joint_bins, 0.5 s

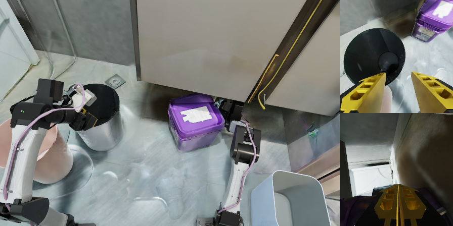R joints -15 139 90 19 -62 65, 577 -317 78, 63 74 -23, -17 -16 -97, 0. L joints -8 91 113 -78 19 27, 346 210 347, 49 -39 -78, -64 -76 -3, 50. Camera -111 -30 1010, 57 -8 -82, -5 -100 6

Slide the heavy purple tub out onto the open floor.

146 116 107 136 128 126 0 128 128 128 128 128 128 135
